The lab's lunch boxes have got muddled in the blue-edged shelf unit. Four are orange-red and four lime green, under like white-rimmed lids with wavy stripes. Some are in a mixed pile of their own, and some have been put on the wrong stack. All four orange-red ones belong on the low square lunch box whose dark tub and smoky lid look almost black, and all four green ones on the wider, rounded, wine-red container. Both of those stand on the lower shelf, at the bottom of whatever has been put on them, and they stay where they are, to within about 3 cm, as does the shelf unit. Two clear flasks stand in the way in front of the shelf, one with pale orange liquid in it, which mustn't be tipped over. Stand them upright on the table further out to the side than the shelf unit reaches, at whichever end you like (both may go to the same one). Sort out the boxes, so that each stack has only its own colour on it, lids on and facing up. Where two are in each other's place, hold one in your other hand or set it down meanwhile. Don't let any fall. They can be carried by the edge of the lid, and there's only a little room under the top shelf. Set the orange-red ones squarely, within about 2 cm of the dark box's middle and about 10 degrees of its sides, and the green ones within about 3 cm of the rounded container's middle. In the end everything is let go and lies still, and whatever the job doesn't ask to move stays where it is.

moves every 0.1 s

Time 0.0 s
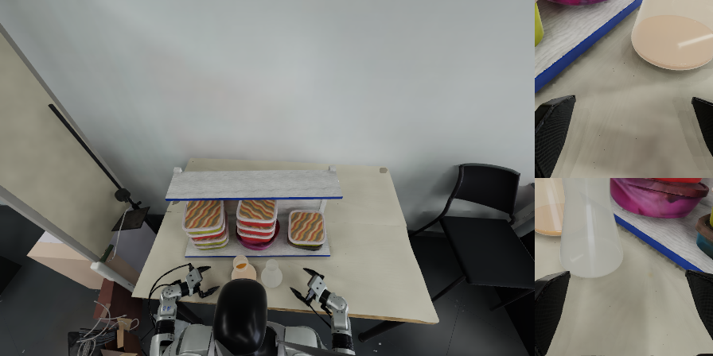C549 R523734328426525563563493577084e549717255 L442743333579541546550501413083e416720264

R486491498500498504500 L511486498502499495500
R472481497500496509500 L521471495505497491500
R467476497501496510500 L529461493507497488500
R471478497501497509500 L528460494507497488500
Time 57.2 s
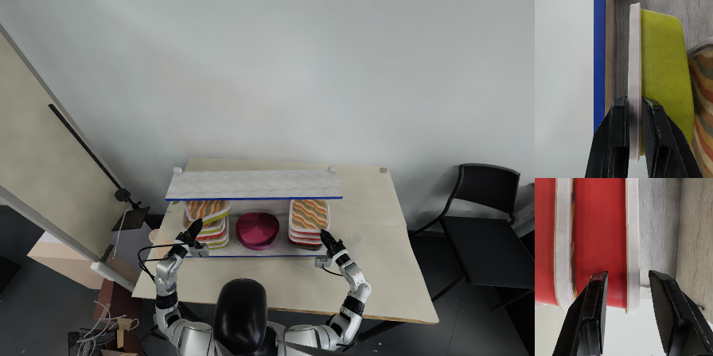C549 R546700359451498587495400495029e553713282 L440678360543501590498600500009e416715290

L540501502501514499492
L541502502500514499492
L543501503500514500492
L541501503500514500492
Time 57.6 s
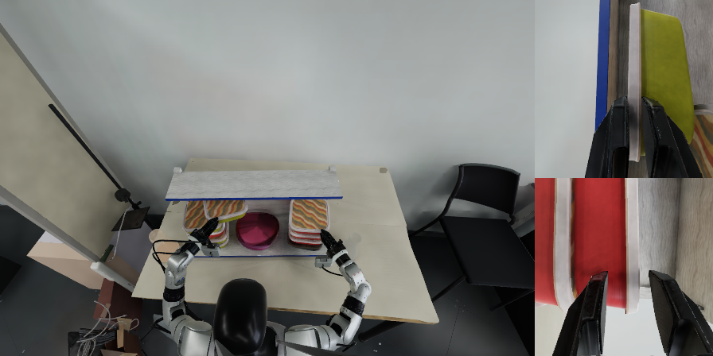C549 R546700359451498587495400495029e553713282 L455677360557500582498600501009e419715295

L541502503500514500492
L541502502501513500492
L542502502501513500492
L538513501500512500492
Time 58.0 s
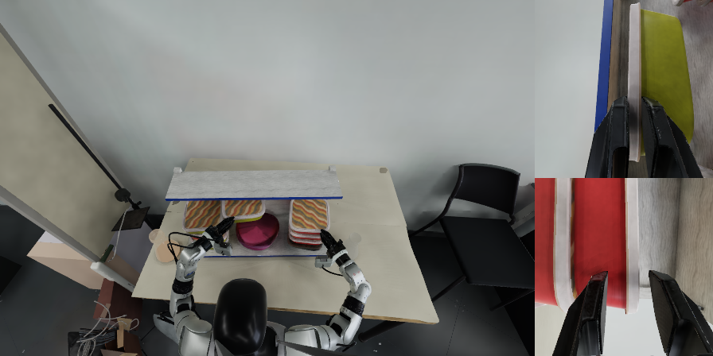C549 R546700359451498587495400495029e553713282 L468678361569499572499600503009e423714300

L533524502499510500492
L531532501498509501492
L520521500499506501492
L511525499498504501492
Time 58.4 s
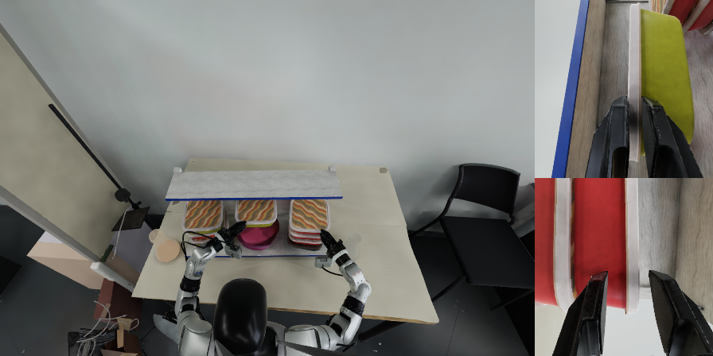C549 R546700359451498587495400495029e553713282 L477686361575501566498600501009e426717300

L505531499498502500492
L505540499496501500492
L505525499
L504524499499502500492
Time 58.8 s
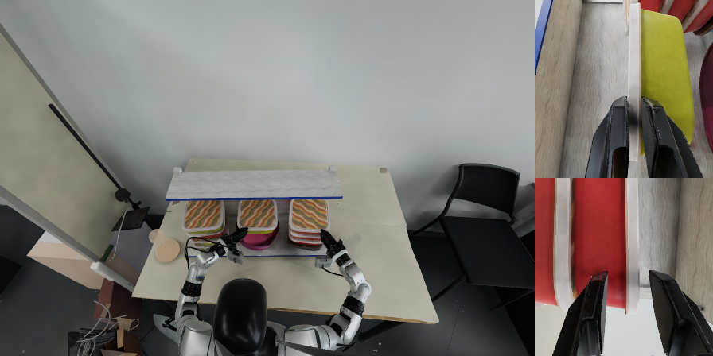C549 R546700359451498587495400495029e553713282 L477698361575505565496600497009e426721295

L503529499498502499492
L504537499496501500492
L504523498
R503498493 L504518498
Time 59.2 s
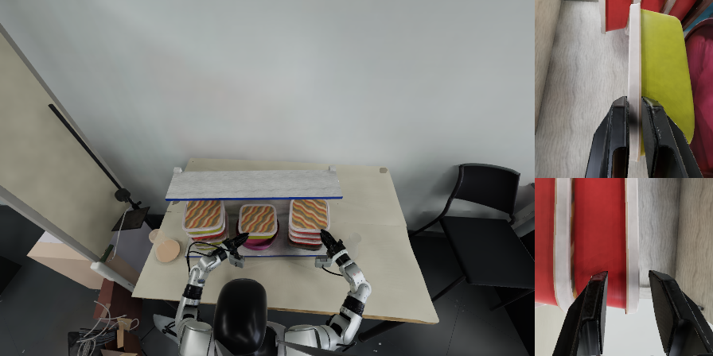C549 R546700359451498587494400495029e553713282 L477709361575508565496600493009e427723292

R506497487 L504517498500502499492
R508496484501499501500 L504520499
R506494487 L504514499499501499492
R506497489 L502508499
